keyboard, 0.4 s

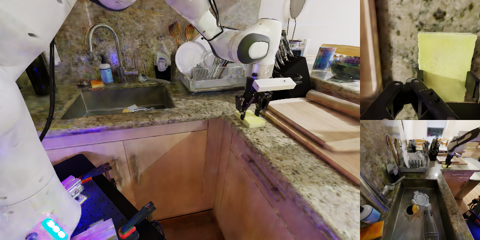R 279 350 637, 0 100 -1, -98 0 -20, 58. Camera 366, -1 49 87, 100 1 0

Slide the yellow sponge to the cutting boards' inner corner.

> a2 r2 z30
